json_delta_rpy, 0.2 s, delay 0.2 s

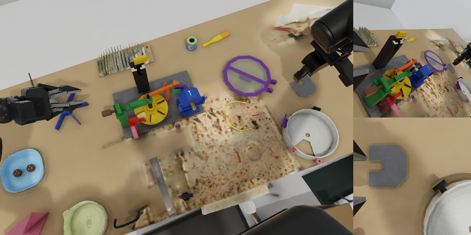R 409 -559 70, 0 0 -100, -10 100 0, 52. L 541 182 230, 13 -84 -52, -78 24 -58, 25. Camera 167 39 822, 33 -14 -93, -38 -92 0

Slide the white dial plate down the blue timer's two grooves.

{"right": {"position": {"x": 0.5, "y": 0.3, "z": -17.0}, "rotation": {"roll": 0.0, "pitch": 0.3, "yaw": 0.1}, "grip": 0.49}, "left": {"grip": 0.24}}
